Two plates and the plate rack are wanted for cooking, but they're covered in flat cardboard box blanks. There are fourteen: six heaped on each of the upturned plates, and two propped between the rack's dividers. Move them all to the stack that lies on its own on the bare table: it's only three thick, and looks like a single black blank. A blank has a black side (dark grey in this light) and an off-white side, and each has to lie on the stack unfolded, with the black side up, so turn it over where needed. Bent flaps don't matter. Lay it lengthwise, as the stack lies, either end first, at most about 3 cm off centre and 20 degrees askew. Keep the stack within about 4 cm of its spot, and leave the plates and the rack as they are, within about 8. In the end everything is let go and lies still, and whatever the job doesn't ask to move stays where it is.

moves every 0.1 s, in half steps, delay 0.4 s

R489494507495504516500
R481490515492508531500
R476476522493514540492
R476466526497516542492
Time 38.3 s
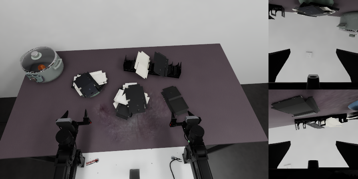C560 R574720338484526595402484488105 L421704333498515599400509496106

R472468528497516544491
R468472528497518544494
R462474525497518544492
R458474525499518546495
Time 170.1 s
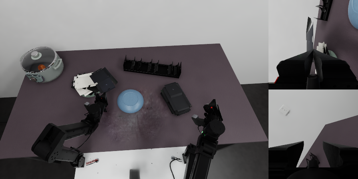C560 R610680335543505590556577469044 L459712367515520597514597478000

L557500490498502500500
L575498486
L547502491
L545502491498500500500
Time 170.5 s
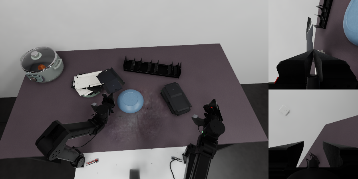C560 R610680335543505590556577469044 L471711365517520597514597478000

L557500490498502500500
L575500484
L547504489
L545504491498502502500
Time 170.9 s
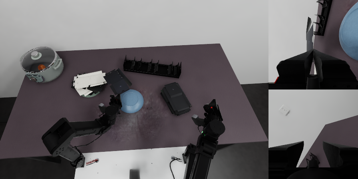C560 R610680335543505590556577469044 L484710363519520596513597477000

L557502490
L575502484498504500500
L547506489
L545506491498502500500
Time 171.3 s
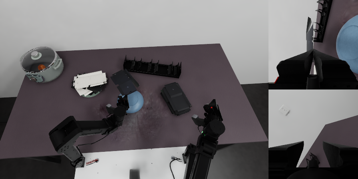C560 R610680335543505590556577469044 L494710362521520596512597477000

L557504490
L575502484498504502500
L549506488
L545508489498502502500
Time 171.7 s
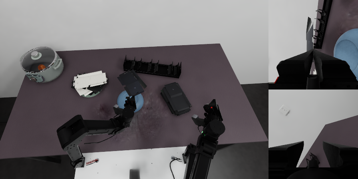C560 R610680335543505590556577469044 L507709360523520595512597477000

L557508490498502502500
L575506484
L549508488
L545510489498502502500
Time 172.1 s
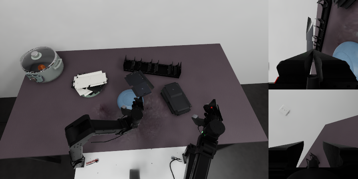C560 R610680335543505590556577469044 L516709358525520595511597477000

L557508490
L575508486498504502500
L549510488
L547512489498502504500
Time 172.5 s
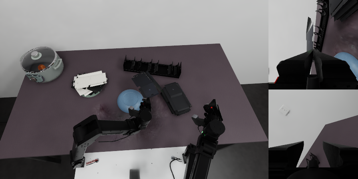C560 R610680335543505590556577469044 L528709356527520594511597476000

L559510490498502504500
L573512485498504502500
L549514486
L547516489498502504500
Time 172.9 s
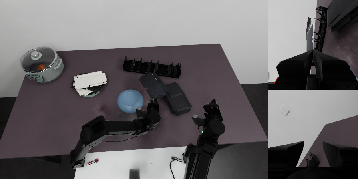C560 R610680335543505590556577469044 L539708354529520594510597476000

L561512491500502504500
L573516485498504504500
L547518485498504504500
L547522487
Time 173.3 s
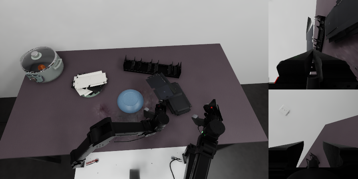C560 R610680335543505590556577469044 L551709352531520593510597476000

L561522489498502504500
L571528485498504504500
L545526483498504506500
L535538487
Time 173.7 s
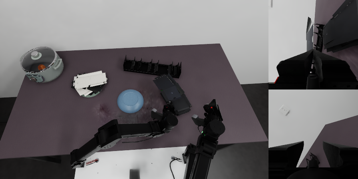C560 R610680335543505590556577469044 L563709350533520592509597476000

L537544489498502504500
L537550489
L527544486
L515538489
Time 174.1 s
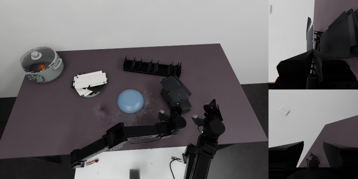C560 R610680335543505590556577469044 L573711348535520591508597476000

L504536494
L500536496
L500534496
L500534496
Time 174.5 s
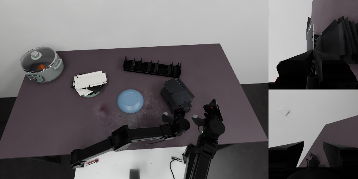C560 R610680335543505590556577469044 L578718346536521591506597475000

L500534496
L500532496
L500532494
L500528494
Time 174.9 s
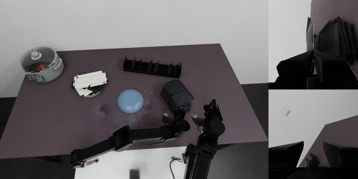C560 R610680335543505590556577469044 L579721346536521591507597475000

L498524496
L498518496
L500516496
L500514498
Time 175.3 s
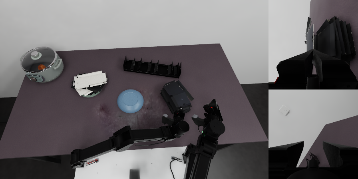C560 R610680335543505590556577469044 L579724346536521591507597475000

L500514498
L500512498
L500506498
hold
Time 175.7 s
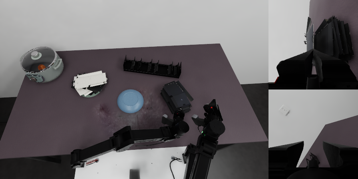C560 R610680335543505590556577469044 L579725346536521591507597475000

hold
hold
hold
hold
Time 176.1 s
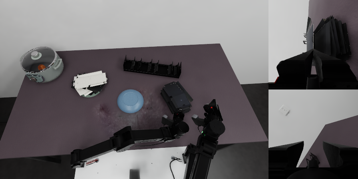C560 R610680335543505590556577469044 L579726345536522591506596474000

hold
L500502500486500493540
L500502498471500488540
L507500483471502490533
L512492469479502490514
L510496475488502495500
L506474470492502497500
L502446472492502497500
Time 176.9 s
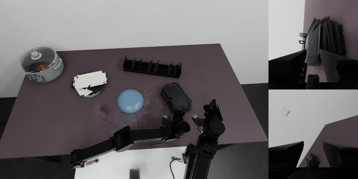C560 R610680335543505590556577469044 L579727344536531588511592463040

L499454482
L501472492
hold
L498506500
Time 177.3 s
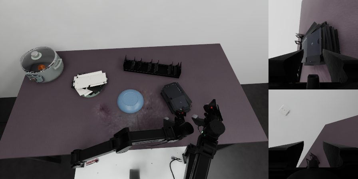C560 R610680335543505590556577469044 L580723339537536586512590457043

hold
hold
hold
hold
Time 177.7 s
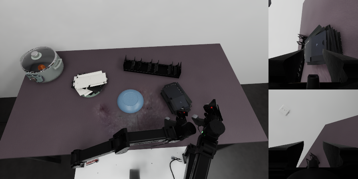C560 R610680335543505590556577469044 L580718338538536585514589457043

hold
hold
hold
hold
hold
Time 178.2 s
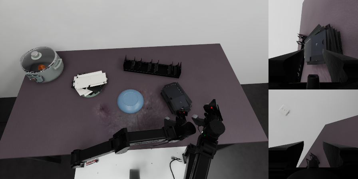C560 R610680335543505590556577469044 L580719338538536585513589457043

R496476494 L473490512500496502512
R493454487 L446482526500494504512
R491442483 L435472535500492500507
R496492498 L433474539500490498506
R503542512 L433484531500492502505
R507564519 L434492527500492504500
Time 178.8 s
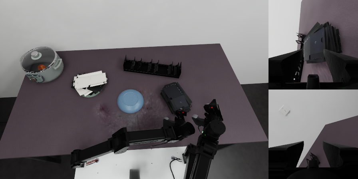C560 R610675334543504590556577469044 L575719339536538585510589456054

R505532508 L434492527500492502500
R504502502 L432492529500492502500
R502494500 L431494531500492502500
L431494531498492502500
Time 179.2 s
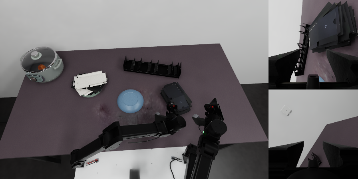C560 R610679335542507590556576468044 L562716346530539587512589456059

L432496529498494502500
L432498529500494502500
L432498529500492504500
L434496529500492504500
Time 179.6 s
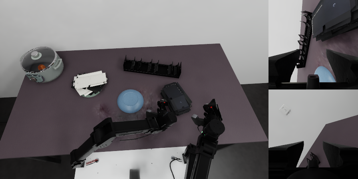C560 R610679335542505590556577469044 L548715351524541588512589456059

L432496529500494504500
L432498529500494504500
L431500531500494504500
L434498529500494504500
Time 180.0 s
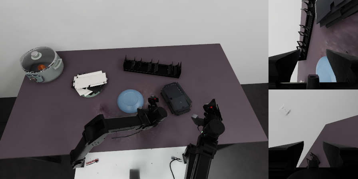C560 R610679335543505590556577469044 L534715357518542589513588455059

L432498529500494504500
L432498529500494504500
L432500529500492504500
L432500529500492504500
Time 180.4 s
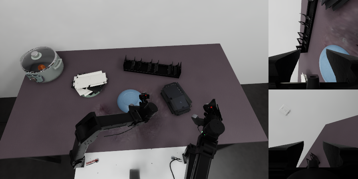C560 R610679335543505590556577469044 L520716363513544589513588455059

L432500529500494504500
L432498529500494504500
L434500529502494504500
L434500529500494504500
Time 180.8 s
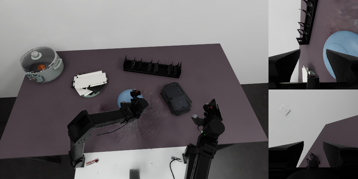C560 R610679335543505590556577469044 L506717368506545589513588454059

L434500529500494504500
L431500531500494504500
L432502529500494506500
L432502529500494506500
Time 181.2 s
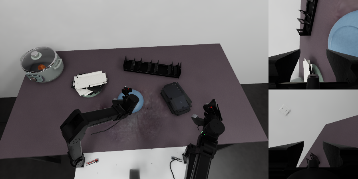C560 R610679335543505590556577469044 L492718374501546589513588454059

L432500529502494504500
L432502529502494504500
L434502529500494504500
L434504529500496506500
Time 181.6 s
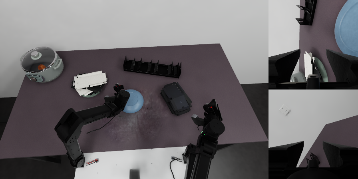C560 R610679335543505590556577469044 L478719380495547588513588454059

L434506529500496506500
L438508527502496504500
L463504517
L471506514500498502500
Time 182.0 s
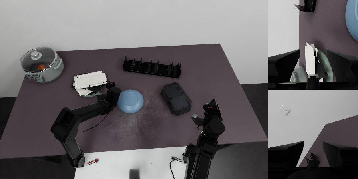C560 R610679335543505590556577469044 L465720385489548587513587453059

L473506514500498502500
L469506516502496504500
L475502512
L481502509
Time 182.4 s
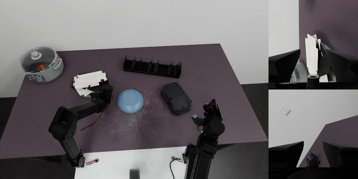C560 R610679335543505590556577469044 L455723389486548586513587453059

L485502509
L487500509500500502500
L487500507
L487500507
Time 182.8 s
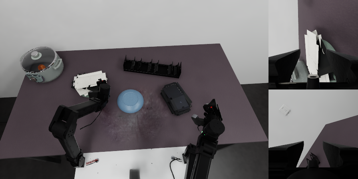C560 R610679335543505590556577469044 L450724391483548586513588454059

L487500507502498502500
L494498506
L498496504
L498494504
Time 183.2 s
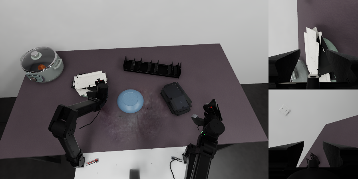C560 R610679335543505590556577469044 L447725392483549586513587453059

L498494502
L498494502
L498494502
L498496502
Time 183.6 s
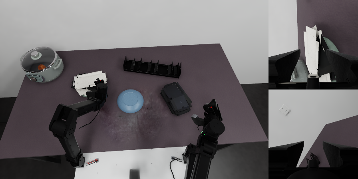C560 R610679335543505590556577469044 L447726392482549586513587453059

L498496502
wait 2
L497504520
L493512538
L491512545
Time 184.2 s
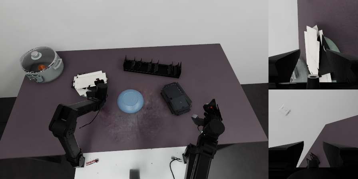C560 R610679335543505590556577469044 L446725392482548586513588454059

L493508546
L498502530
L503504510
L508508499506504500481
L510512497514504503481
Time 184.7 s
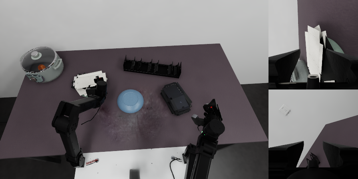C560 R610679335543505590556577469044 L444727400480547586513588455059

L510512495518502505469
L509506493522500506478
L505500490522500504468
L503498486522500504478
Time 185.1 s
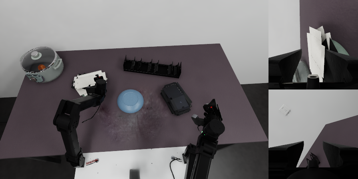C560 R610679335543505590556577469044 L444728401481544588512590458042

L501496492514500503491
L502496496508500501500
L504482500
L502470500
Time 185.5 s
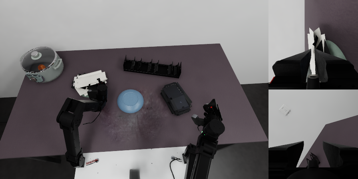C560 R610679335543505590556577469044 L445729399480532593509595469000

L502462498
L502460498
L516478495495510514500
L533492494492520527500
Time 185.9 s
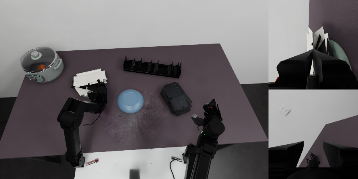C560 R610679335543505590556577469044 L445726399479528594509596473000

L543500493491528533500
L545498493491532535500
L543498493493530536500
L543500493493530538500
